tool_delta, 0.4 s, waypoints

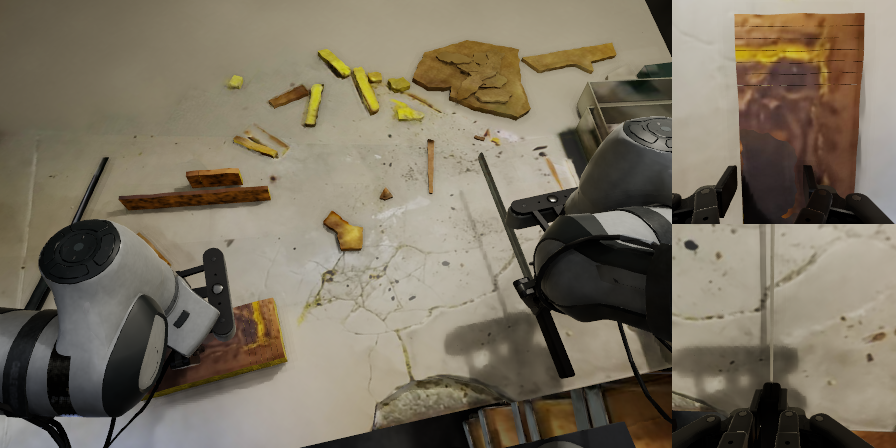R 324 675 183, 4 98 -20, 97 0 23, 17. L -229 712 150, 0 100 0, 25 0 -97, 59. Camera 772, 0 90 43, 100 0 0

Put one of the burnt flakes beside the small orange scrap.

R500500500500500500483 L499500508499499500500
